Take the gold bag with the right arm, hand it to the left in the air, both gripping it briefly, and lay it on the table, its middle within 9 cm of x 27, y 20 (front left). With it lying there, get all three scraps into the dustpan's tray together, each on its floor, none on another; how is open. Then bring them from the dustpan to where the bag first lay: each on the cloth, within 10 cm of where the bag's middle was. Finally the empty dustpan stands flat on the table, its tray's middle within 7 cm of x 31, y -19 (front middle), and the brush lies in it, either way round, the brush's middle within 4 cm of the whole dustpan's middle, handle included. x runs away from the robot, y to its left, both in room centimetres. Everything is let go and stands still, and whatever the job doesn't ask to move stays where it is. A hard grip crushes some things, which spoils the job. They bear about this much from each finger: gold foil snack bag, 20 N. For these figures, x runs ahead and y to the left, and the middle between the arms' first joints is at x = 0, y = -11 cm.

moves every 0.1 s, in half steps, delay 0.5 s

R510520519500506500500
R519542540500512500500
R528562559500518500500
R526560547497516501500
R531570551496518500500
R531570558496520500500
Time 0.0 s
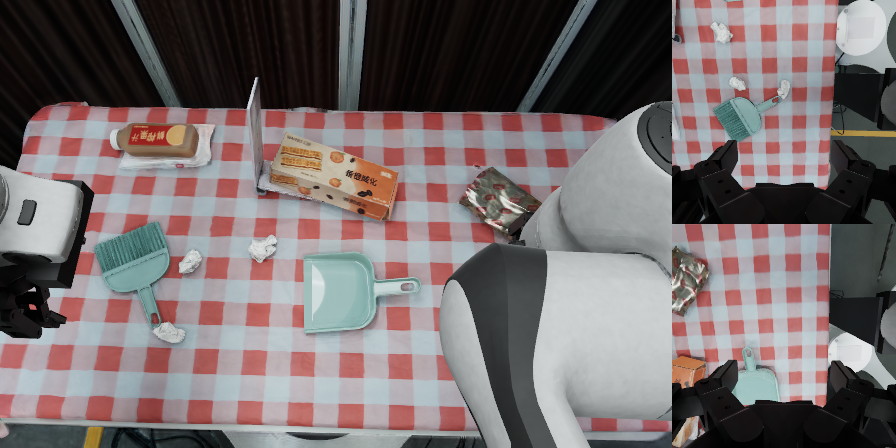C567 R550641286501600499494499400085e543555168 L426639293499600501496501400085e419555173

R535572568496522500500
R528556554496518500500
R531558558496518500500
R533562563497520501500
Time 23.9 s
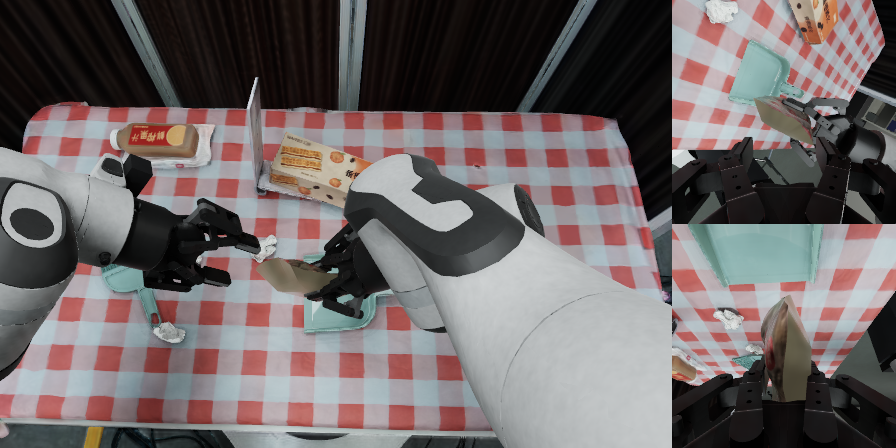C567 R492679304431573500498499400028e541549221 L471655303570572500564437545058e416547202

R490482503 L506502507405404496500
R492486503 L506504507431432496500
R496492500 L506504507458462496500
L506504507480484496500
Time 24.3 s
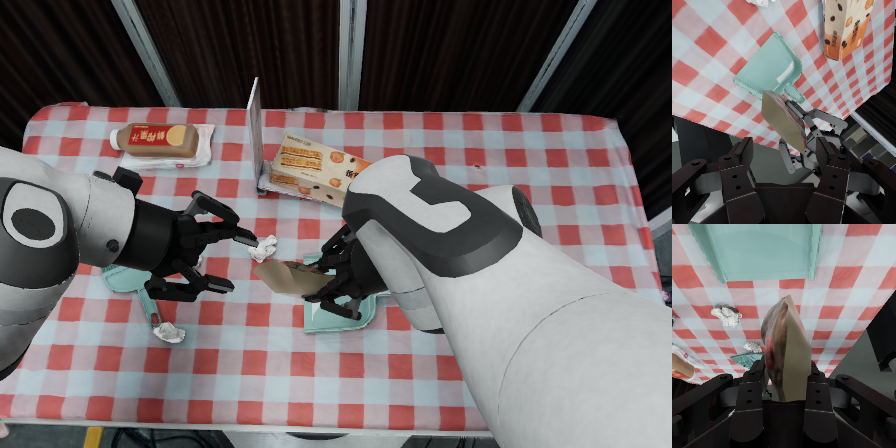C567 R491679303431572500499499400028e541549221 L471655303569572500545456578058e417547202

L506504507489492496500
R503504499 L508504507493496497500
R503504499 L508504507494496498500
R502504501 L506504507
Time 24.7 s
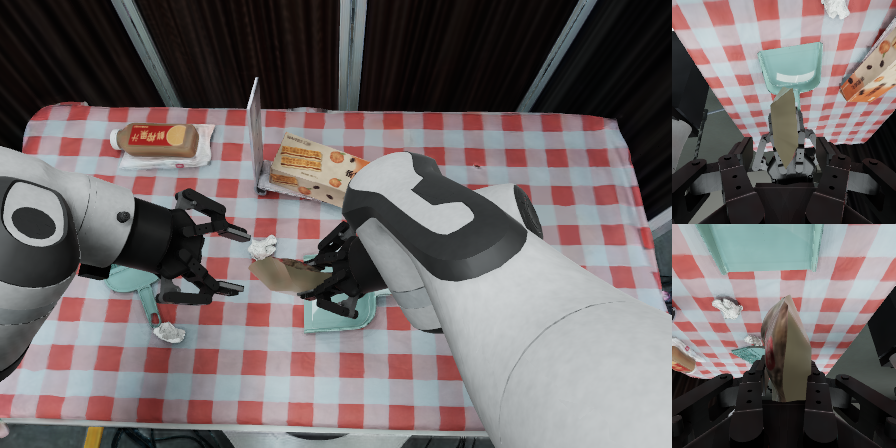C567 R490676304429571501499500400028e540549220 L471655303569572500506494600058e418547202

L505502504
hold
hold
hold
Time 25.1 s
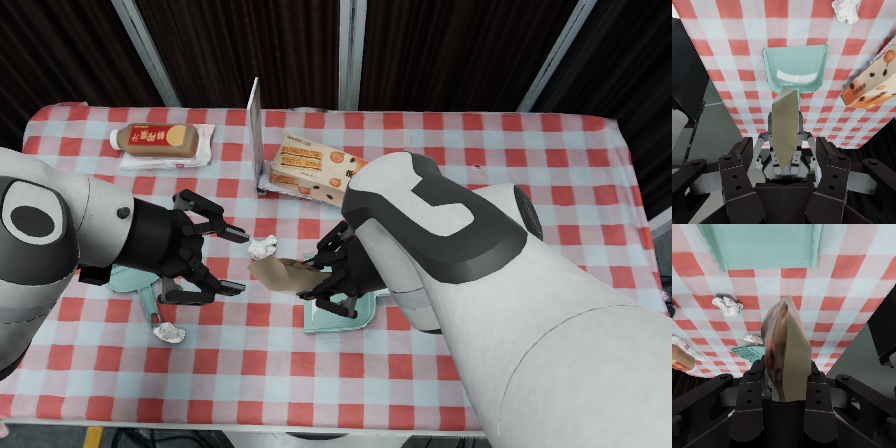C567 R489676304429571501499500400028e540549219 L472655303570571500502499600058e418547202

hold
hold
hold
hold
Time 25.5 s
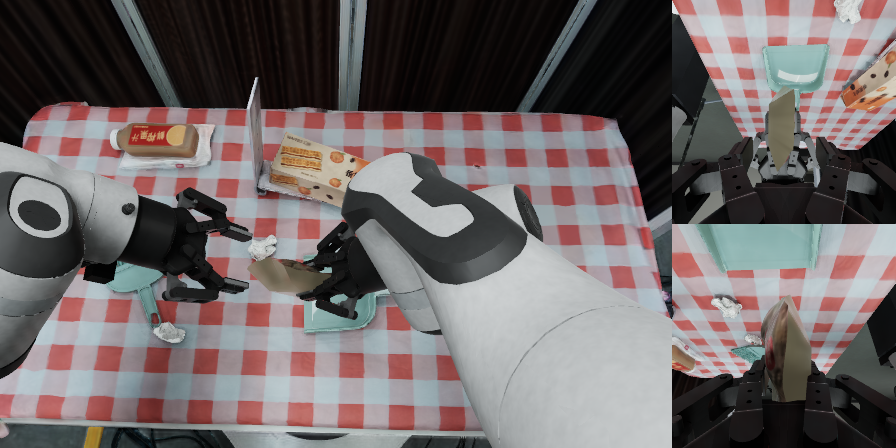C567 R489676303429571501499500400028e540549219 L472655304570571499501501600058e419547204

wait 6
L520518497
L538536496
L538540496
L540554497
L536558501
L533558503
L526552504503504503500
L522546504503504503500
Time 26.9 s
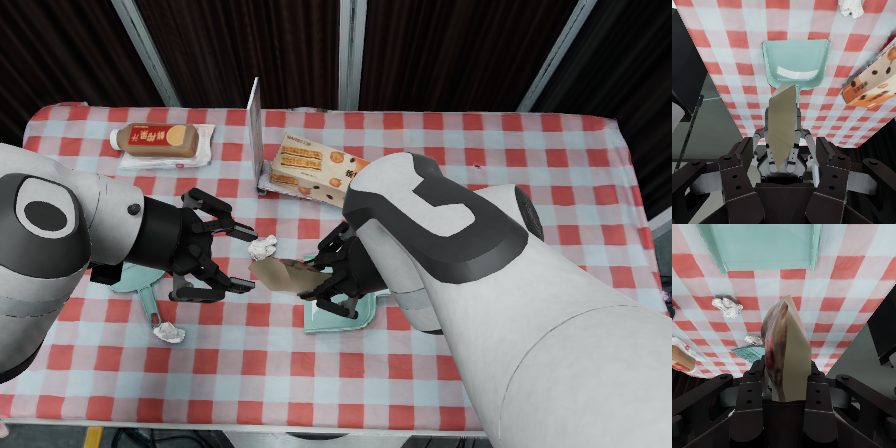C567 R490676304429571501499500400028e540549219 L475656304571570500500501600058e420547205

L519540506504504501500
L519536507504504501500
L518534509506504502500
L515532510505504504500
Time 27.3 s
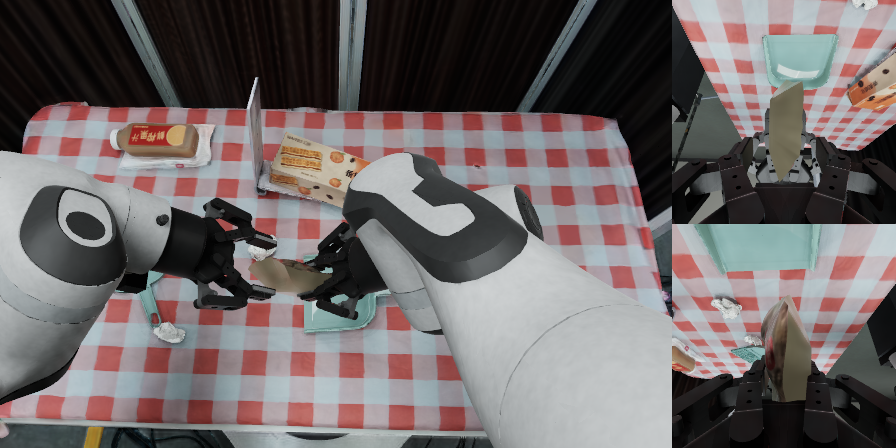C567 R490676303429571501499500400028e540549220 L480660303571570500499502600058e421547208

L515532510505504504500
L517530511503504503500
L513526512504504501500
L510524513504504501500
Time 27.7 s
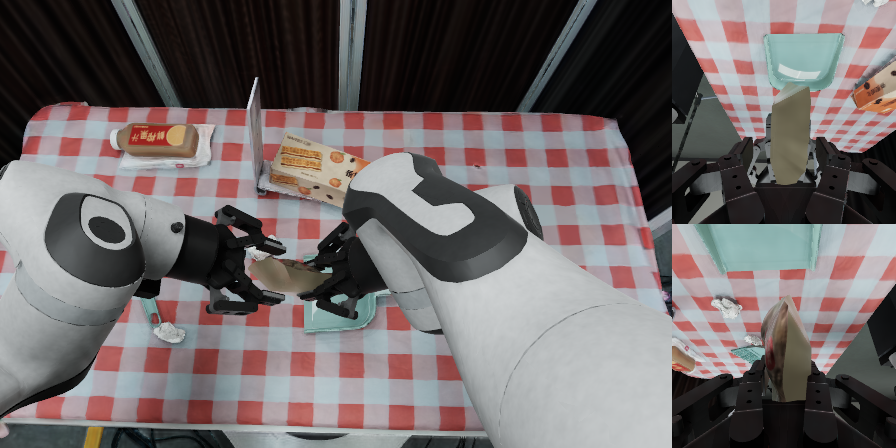C567 R490676304429571501499500400028e540549220 L483664302572570499499502600058e422547211

L506522511506504502487
L506520511505504504487
L506518511505504504489
L506518511505504504500
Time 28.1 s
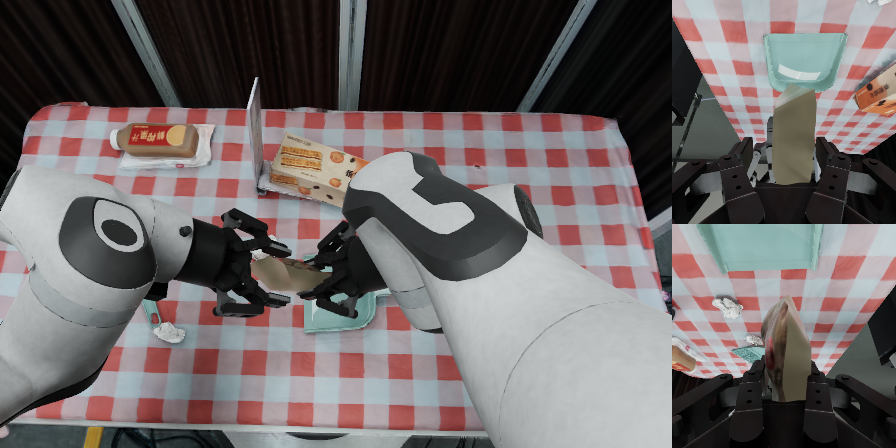C567 R490676304429571501499500400028e540549220 L485666302571570499499502600058e423547213

L505516509
L503514508
L500508504
L499502504
